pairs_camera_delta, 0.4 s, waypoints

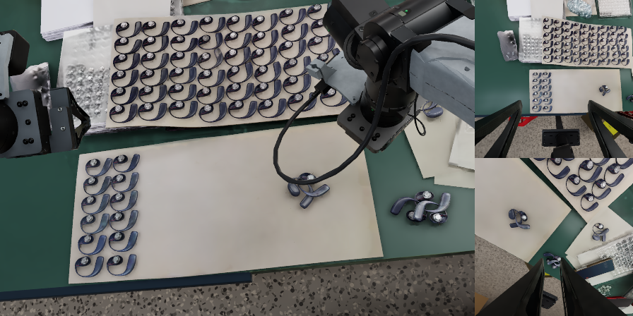R 193 -36 618, 15 31 94, 71 -70 12, 26. L -236 -39 536, 17 -8 98, 98 -12 -18, 98. Camera 732, -20 -39 -90

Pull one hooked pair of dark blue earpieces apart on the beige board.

R: position x=-70 y=+38 z=+75 rotation rx=-13.1 ry=-9.2 rz=-15.9 grip=-1 | L: position x=+0 y=+0 z=+0
